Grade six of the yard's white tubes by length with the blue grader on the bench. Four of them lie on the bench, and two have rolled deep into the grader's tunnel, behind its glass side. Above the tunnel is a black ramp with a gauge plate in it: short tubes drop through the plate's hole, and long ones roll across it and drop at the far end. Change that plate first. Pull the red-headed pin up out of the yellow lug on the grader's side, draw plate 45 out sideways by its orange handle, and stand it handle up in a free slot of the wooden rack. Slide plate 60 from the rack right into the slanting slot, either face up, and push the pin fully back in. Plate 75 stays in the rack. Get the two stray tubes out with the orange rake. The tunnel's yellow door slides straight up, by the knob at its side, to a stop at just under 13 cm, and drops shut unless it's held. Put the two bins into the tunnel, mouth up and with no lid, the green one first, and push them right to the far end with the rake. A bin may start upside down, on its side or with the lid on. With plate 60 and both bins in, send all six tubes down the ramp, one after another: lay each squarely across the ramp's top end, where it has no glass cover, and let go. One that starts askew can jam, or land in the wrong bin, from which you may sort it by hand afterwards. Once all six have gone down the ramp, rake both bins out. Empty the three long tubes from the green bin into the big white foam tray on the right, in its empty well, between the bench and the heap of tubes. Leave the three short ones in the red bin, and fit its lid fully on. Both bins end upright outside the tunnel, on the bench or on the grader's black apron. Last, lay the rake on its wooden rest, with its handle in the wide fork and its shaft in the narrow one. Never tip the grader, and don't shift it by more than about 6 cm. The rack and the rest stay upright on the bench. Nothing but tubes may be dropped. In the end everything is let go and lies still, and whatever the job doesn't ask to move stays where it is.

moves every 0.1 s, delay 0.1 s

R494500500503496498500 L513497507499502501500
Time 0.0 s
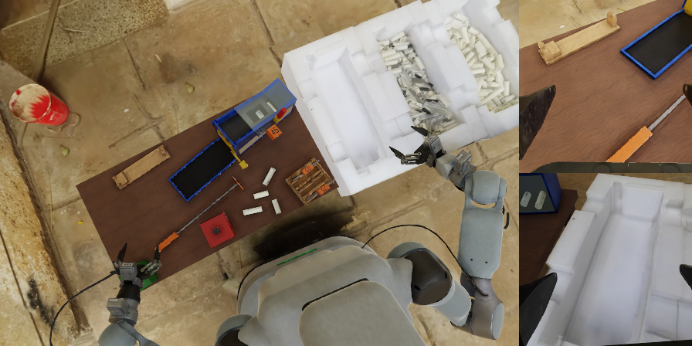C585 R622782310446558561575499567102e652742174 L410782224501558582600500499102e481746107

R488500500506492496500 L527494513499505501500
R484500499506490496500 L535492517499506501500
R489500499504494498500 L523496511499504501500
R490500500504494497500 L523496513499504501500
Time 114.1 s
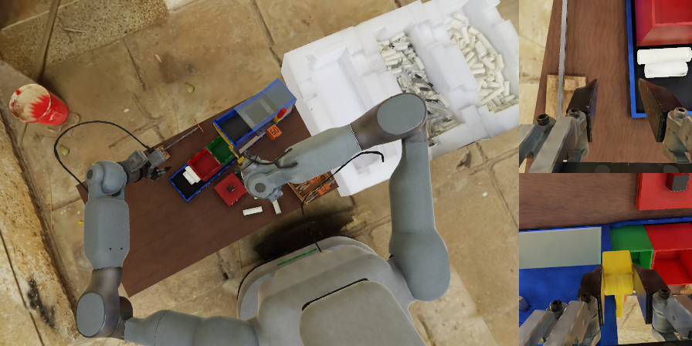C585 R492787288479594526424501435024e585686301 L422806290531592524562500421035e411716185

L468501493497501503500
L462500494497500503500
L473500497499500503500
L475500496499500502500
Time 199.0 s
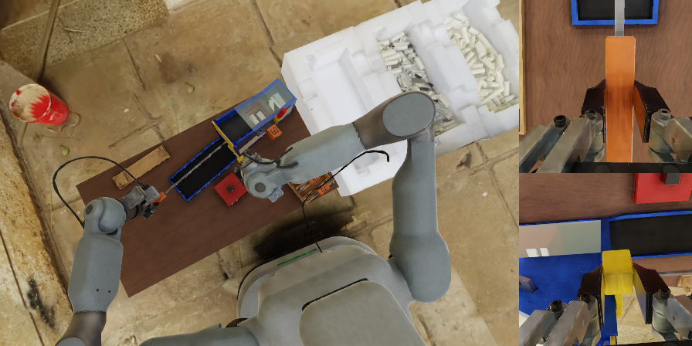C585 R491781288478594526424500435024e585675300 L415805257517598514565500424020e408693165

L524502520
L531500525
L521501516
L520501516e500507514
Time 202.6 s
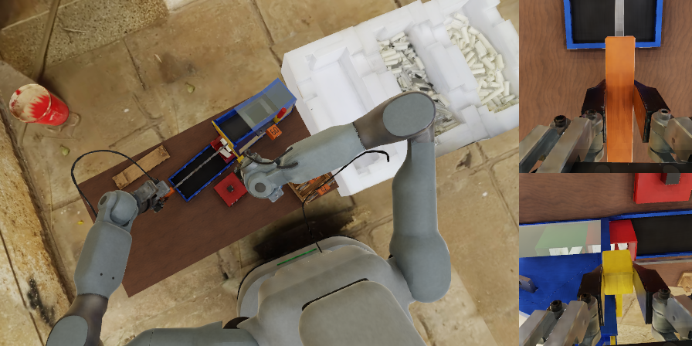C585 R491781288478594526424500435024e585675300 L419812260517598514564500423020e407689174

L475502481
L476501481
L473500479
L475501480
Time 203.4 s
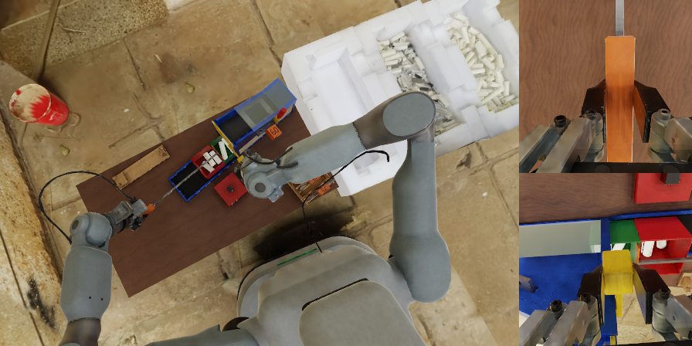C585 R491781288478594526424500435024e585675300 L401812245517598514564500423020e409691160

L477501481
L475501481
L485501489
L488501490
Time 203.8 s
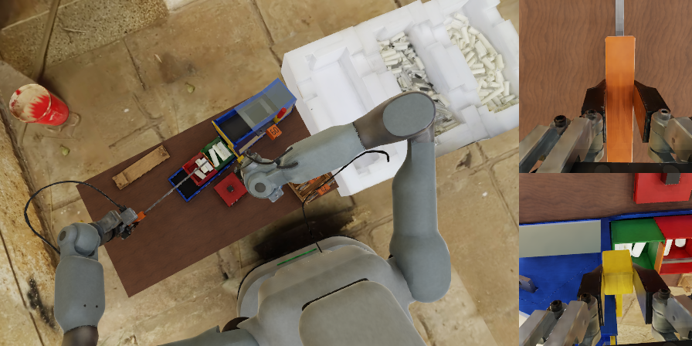C585 R491781288478594526424500435024e585675300 L393812238517598514564500423020e409691156

L488501490
L487501488
L489501490
L491501492
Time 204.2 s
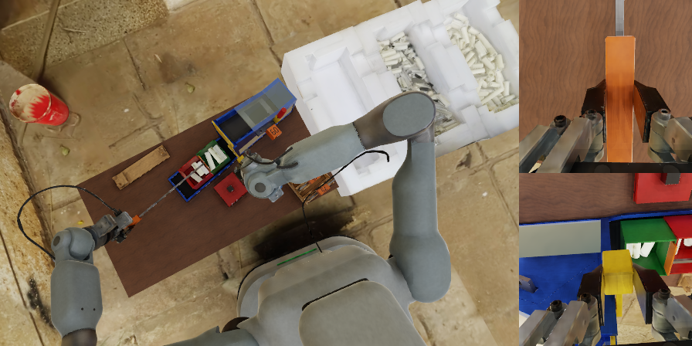C585 R491781288478594526424500435024e585675300 L390812235517598514564500423020e410691155

L492501493
L492501493
L493501493
L493501494
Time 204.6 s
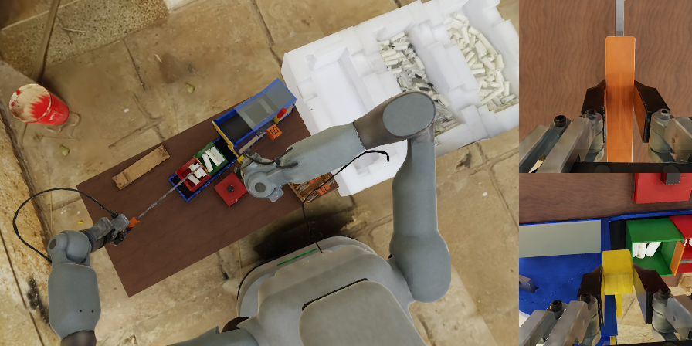C585 R491781288478594526424500435024e585675300 L388812234517598514564500423020e410692154

L493502494
L495502495
L497502495
L498502496
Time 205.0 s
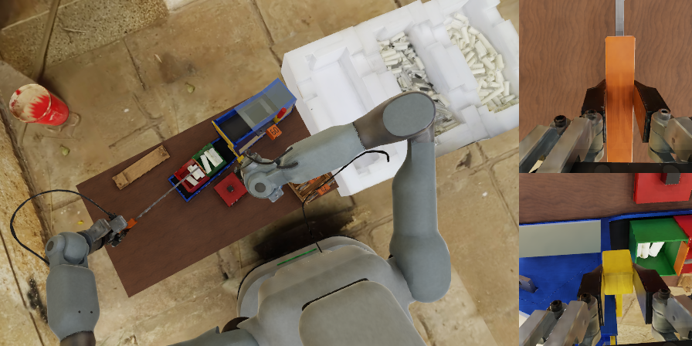C585 R491781288478594526424500435024e585675300 L386812233517598514564500423020e410692154

L498501497
L498501497
L498501497
L498501497
L498501497
L499501498
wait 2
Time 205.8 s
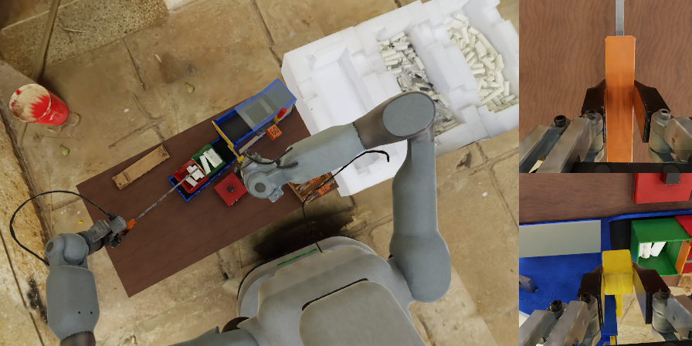C585 R491781288478594526424500435024e585676300 L386812232517598514564500423020e410692153

hold
R500515500 L502494502
R500530500 L505488504
R500532500 L506486507
R500531500e497530503 L505479512502498500490
R500535500e498535503 L502471515502496499490
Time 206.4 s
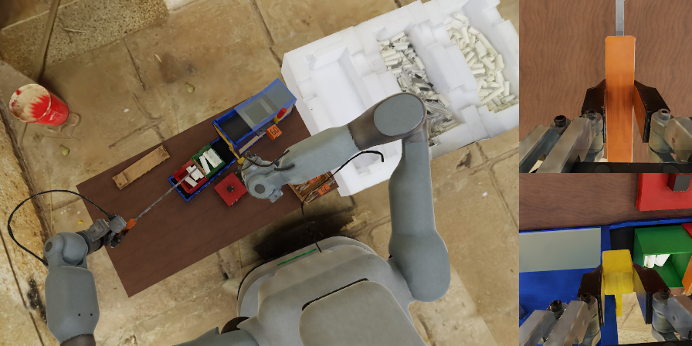C585 R491791288478594526424500435024e583681301 L387808232516598513565499424020e410691152

R500532500 L502472516502497499490
R500528500 L501494523502496499490
R500528501 L501515527502494499490
R500530501e499529499 L499525527501493499490
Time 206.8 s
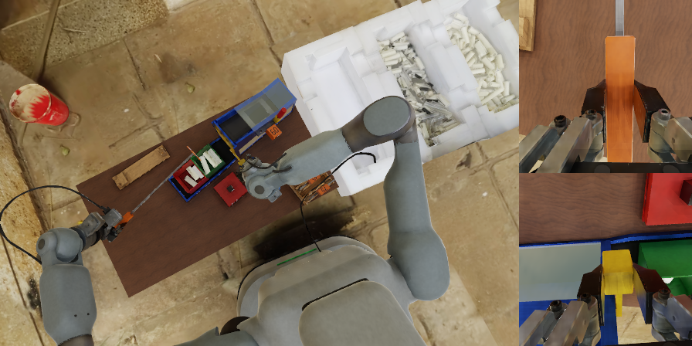C585 R491803288478594526424500435024e582692301 L387802240517597517570500429020e410691153

R500518501e502524499 L498517513500495499490
R500510500 L497520510
R500508501 L497527515500498500490
R500510501 L498533517e497515528
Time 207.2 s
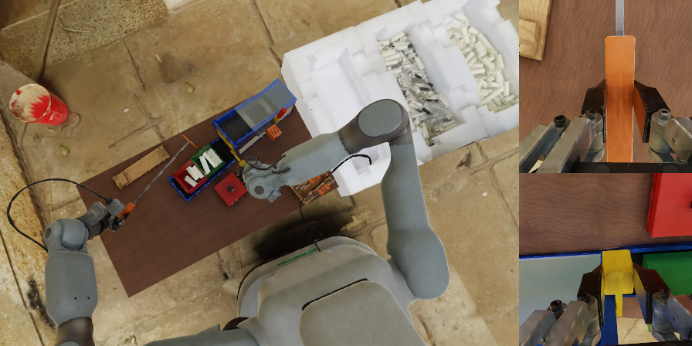C585 R491809288478594526424500435024e582699301 L386811247517597519575500434020e408692163

R500507501 L497522509e499513516
R500503501500500500523e503511499 L498523509
R500502501500500500523e504511499 L498529511501499500490
R499501500500500500520 L500530509
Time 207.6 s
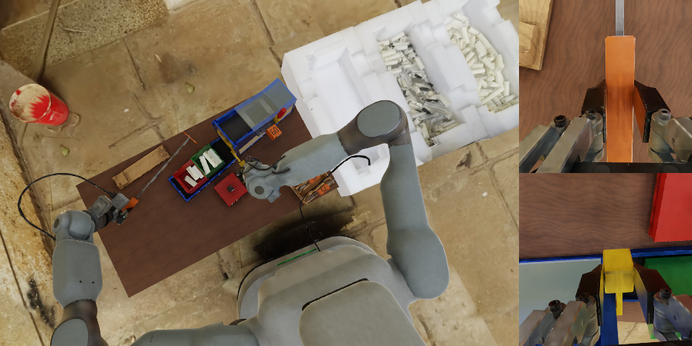C585 R492812288479594526424500435032e582701301 L385821252516597519575500434020e408696171

R498499501500500500506 L498524503
R498499501 L499519501
R497499501 L500511500500499500525
R497499501e502505500 L501504501500500500525
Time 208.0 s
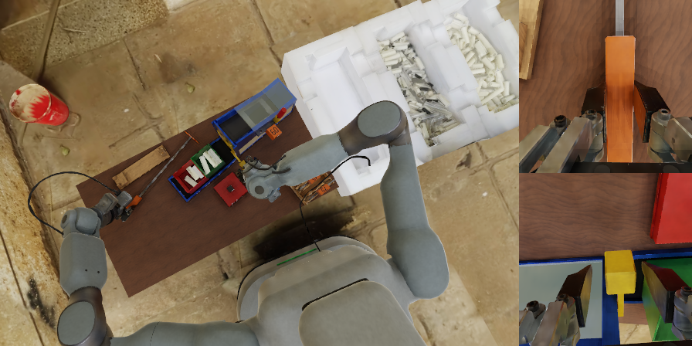C585 R492812288479594526424501435045e583702301 L385830253516597519576500435021e408700177

R498499501e502505500 L501501502500500500521
R499500501 L502501502500500500507
L502501502
L502501502
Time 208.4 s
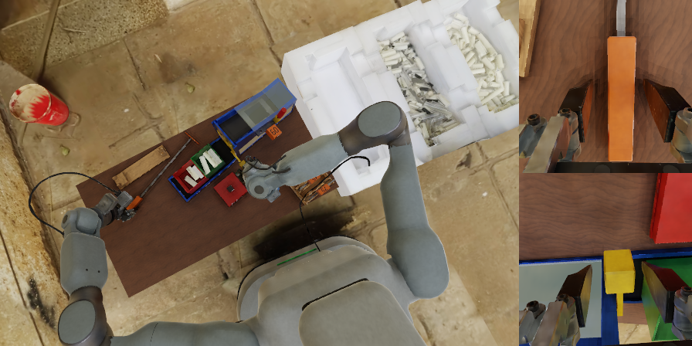C585 R492812288479594526424501435045e583703301 L384831253516597519576500435043e408700178

L503501502
L502500502
R497485497502501502500 L502500502
R495471494503501503500 L503501502
R494472493503500502500 L503501502
R483487502505500504500 L503500502
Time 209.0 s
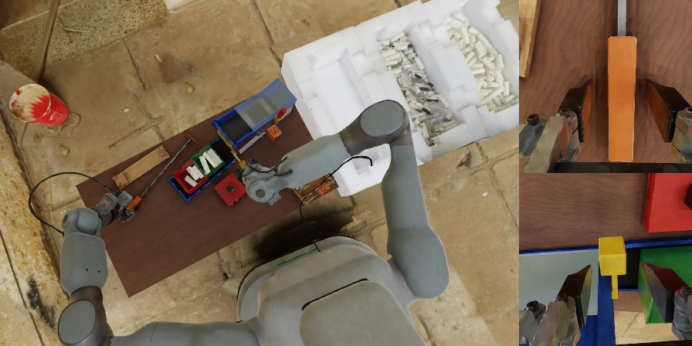C585 R491805287477593529423501436045e583702301 L384831253516597519576500435043e408700178

R471497507508500507500e484513497 L503500502
R469500508508501507500e482517495 L503500502
R481502503504501504500 L502500502
R484501506504500503485 L502500502
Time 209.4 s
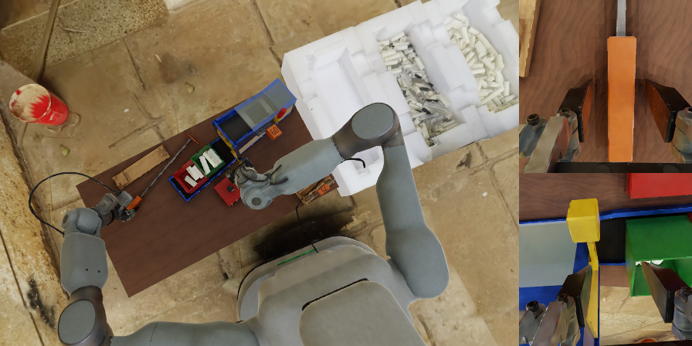C585 R481803290470588538423501436045e578704300 L384831253516597519576500435043e408700178

R484502508505500504485 L502500502
R485503506504500504489 L502500502
R489504505502500503500e498512497 L502500502
R491502505502500502500e500513498 L502500502
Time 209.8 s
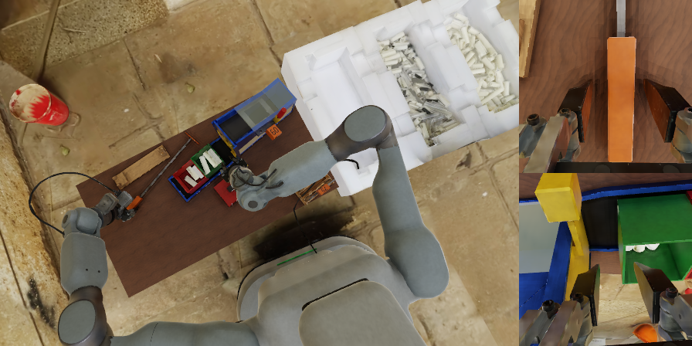C585 R475803293465584543423501436031e575706299 L385831253516597519576500435043e408700178

R494502503502500502500
R494501503
R494502501501500501500
R494501502501500501500
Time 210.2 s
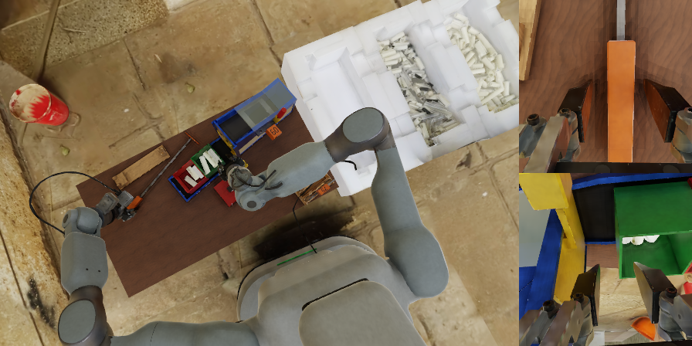C585 R472804295463582545423500436031e575710298 L385831253516597519576500435043e408700178

R494502501501500502500e501510498
R494501502502500502500e502512498
R499502500
hold
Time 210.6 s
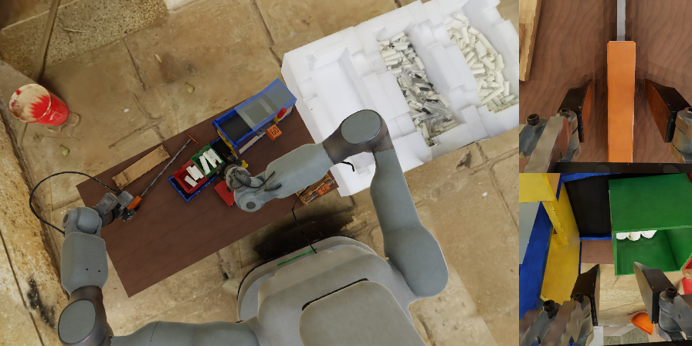C585 R470804295462580546423500436031e575713298 L385831253516597519576500435043e408700178

hold
hold
R496508505500499500500
R492517509
R492521511
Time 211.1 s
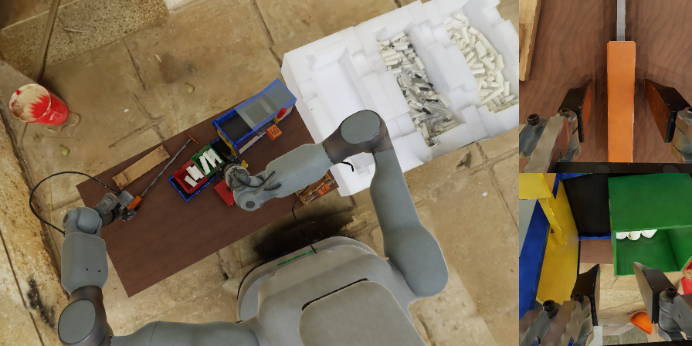C585 R469806296461580546423500436031e574714297 L385831253516597519576500435043e408700178

R492520509500499499500e499519494
R492519510e500520494
R492519509
R495510506499500500469
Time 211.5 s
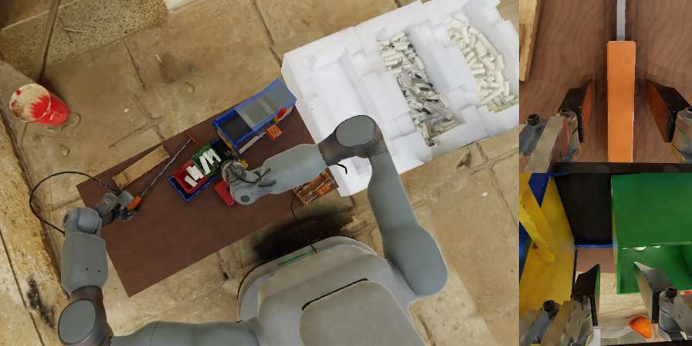C585 R466814300461580546424500435031e574720295 L385831253516597519576500435043e408700178

R498503502500500500469
R500500500500500500480
hold
hold
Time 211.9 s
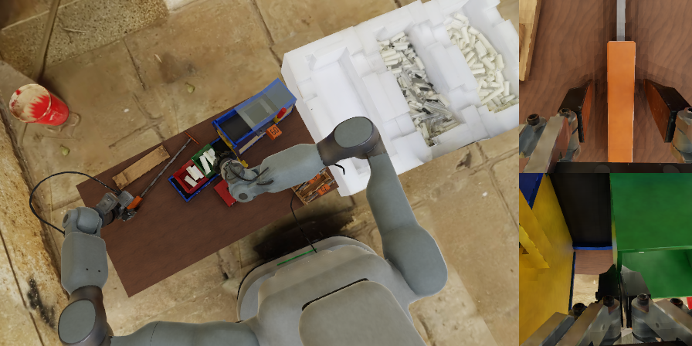C585 R465815301461580546424500435003e573720295 L385831253516597519576500435043e408700178

hold
R500485499
R500470499
R497472501e508498502
R497470500e509500502 L501479496
R500466497 L502458493
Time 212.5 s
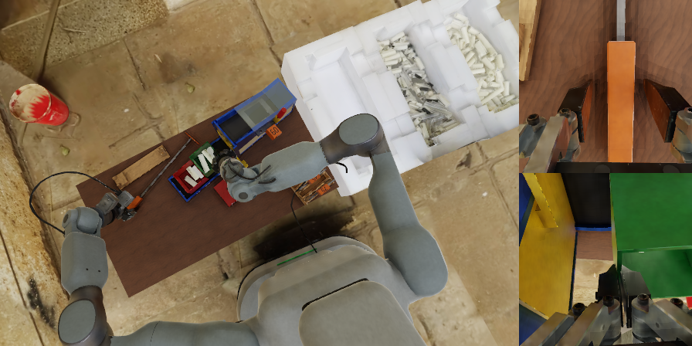C585 R465807302462580546424501435003e575718296 L385829253516597518576500435043e408699177

R497458495496501503498 L514461499502500499500
R498459494494502504498 L529475507503501497500
R501462495493503504498 L537483507502502497500
R499476496496501503498 L521489504e501502487
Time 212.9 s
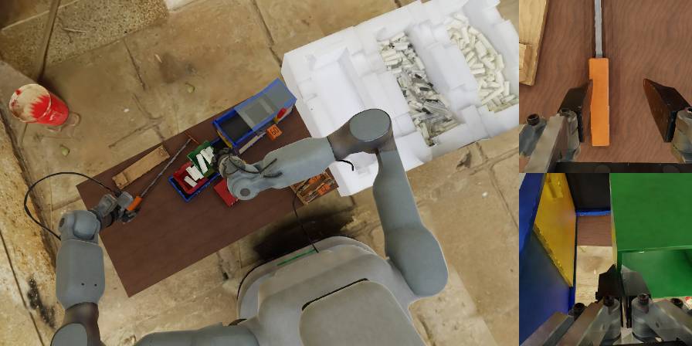C585 R466793300461582541422495437003e579714298 L392817253518596520576499435043e408695168

R500475498496502503498 L522491504502501499500e501503488
R503470495493503503498 L529491503501501498500
R501460496493503505498 L537490504502502497500
R500475498496502503498 L522492505
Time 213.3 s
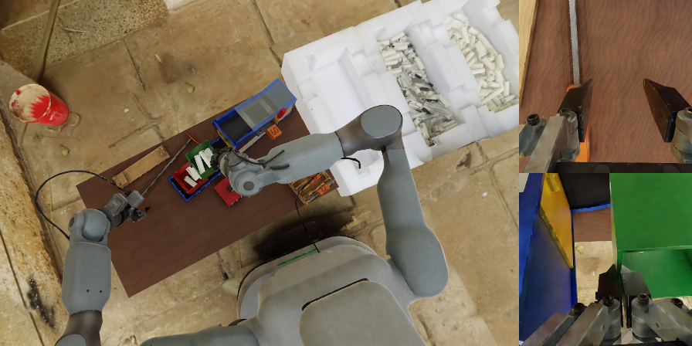C585 R467782298459584536420486441003e583711299 L403813254520596521575499434043e408695163

R503476498496503503498 L522494503
R506470497493504504498 L528493504501501499500
R506461500492505505498e516479505 L538491506503503497500
R503475501496503503498e509479504 L522494503
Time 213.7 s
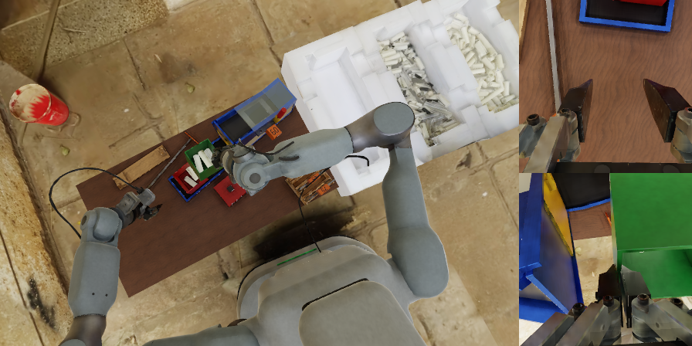C585 R469771296457585530418478447003e587707300 L414811256523595523573499432043e408694161

R504476504496504504498 L522495502
R510474501493506504498 L528494504502501499500
R512465506493508506498 L538493506503503498500e501506495
R506477503496505504498e513483501 L522496502e501505496
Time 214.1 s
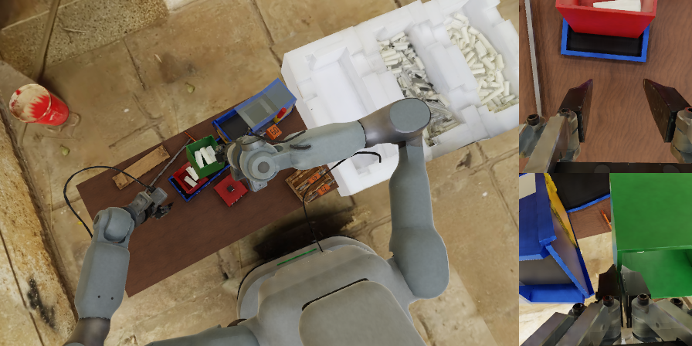C585 R473761297455586526416469456003e593702301 L425809258525593525572499431043e409694160

R509483505496505503498e515482501 L523498501501502498500
R515481507495507503498 L528498502502502498500
R518476512494510505498 L537498502502503498500
R509483505496505503498 L524499500
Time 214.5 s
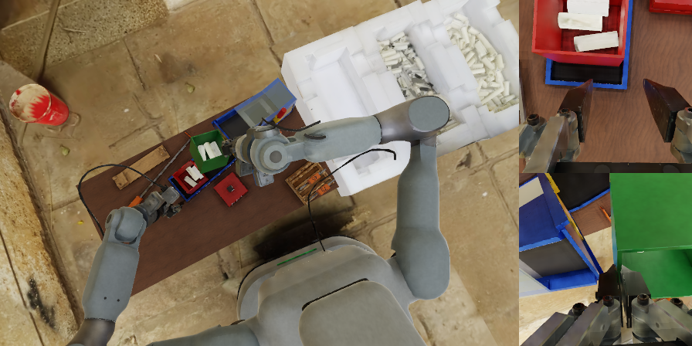C585 R478754300454585523414462467003e600697301 L436807260528592527570500429043e409696159

R512488507497506503498e517488498 L524499501501502499500
R519489510496508503498e523486497 L529500503502501499500
R524486517496510503498 L539499503502503497500
R513491508497506502498 L525500501501502498500
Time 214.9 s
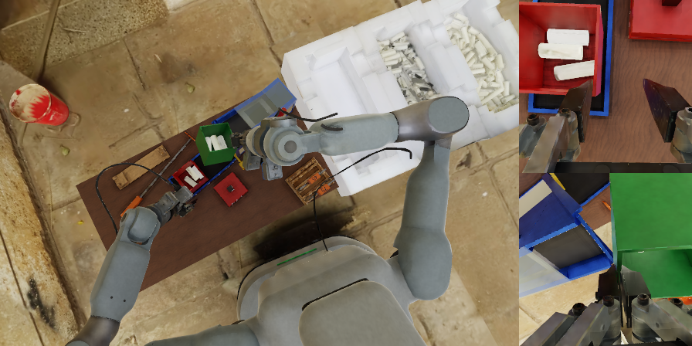C585 R485749304453585523412457479003e608693300 L447807261530591529568500427043e409696160

R514493510497507502498 L523501501501502499500
R521495512496509502498 L529503502502502498500
R526494517496510503498e527494492 L536503502502503497500
R516496509497506502498e518491494 L523503500
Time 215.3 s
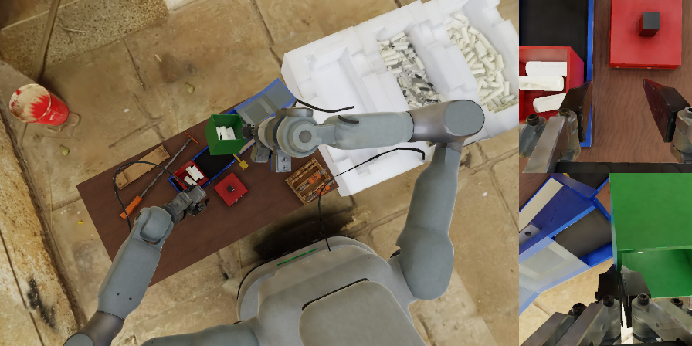C585 R493747308453585524412454491003e616693298 L458807263534589531566501425043e408698163

R505497505 L518505499e500508504
L516506500500501499500e500509504
L518506500501502498500
L513505501
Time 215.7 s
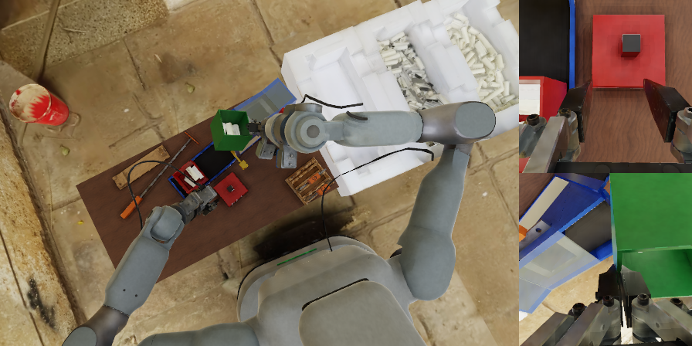C585 R496746310454585524412453495003e620691297 L466809263536588531565500424043e408700165

Re501490499 L511504500
Re501489499 L508503499500500499500
L506503499
L505503500
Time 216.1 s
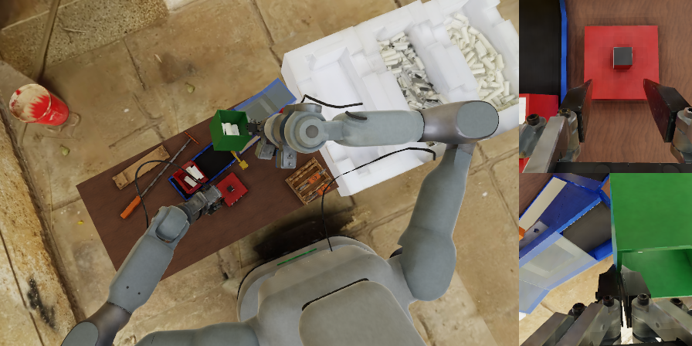C585 R495746310453585524412453495003e620688297 L470811263537587532565500424043e408702167

L506503499500501500500
L505503499
L505503499501500499500
Re501492499 L504502499
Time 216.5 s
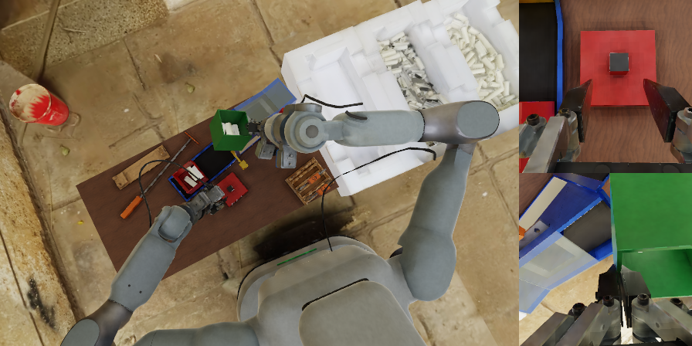C585 R495746310453585524412453495003e620688297 L473811264538587532564500423043e408702168

Re501492499 L501502497
L499501498
L499501499e499496503
L498501499
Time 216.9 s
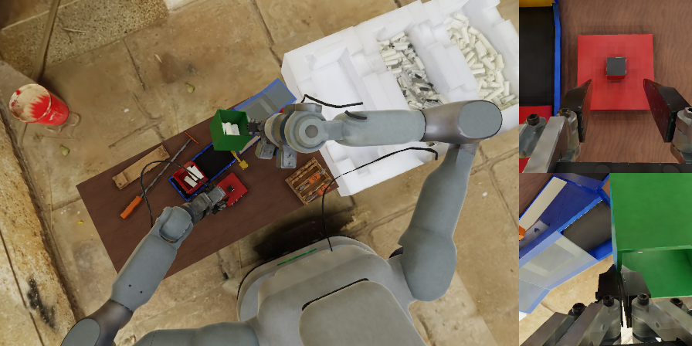C585 R495746310453585524412453495003e620686297 L474812264539586532564500423043e408702168

hold
hold
hold
R514502507499505500498 L501506502
R527503514497510501498 L504512504
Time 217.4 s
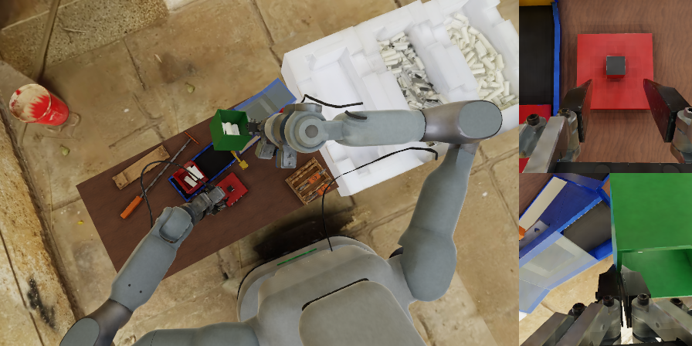C585 R496746311453585525412453497003e621686296 L474812264538586533564500423043e408702169

R533505517496512501498 L506515504
R521504509497507500498 L503511501
R521504508497507500498 L502510502
R526506511496509500498 L503512503
